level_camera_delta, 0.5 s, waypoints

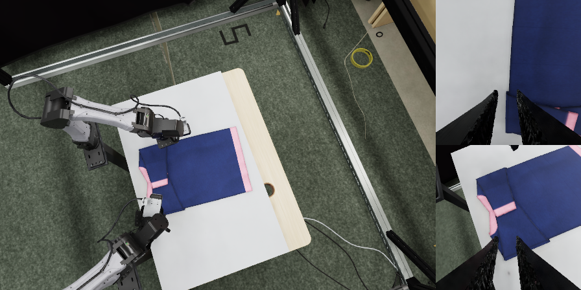R -226 1136 54, 3 75 66, 99 8 -14, 31. L -178 1150 319, 21 97 12, 30 5 -95, 32. Camera 1218, 0 97 24, 100 0 0

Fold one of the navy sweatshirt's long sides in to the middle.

R499504554517500490499 L503511494496504499500
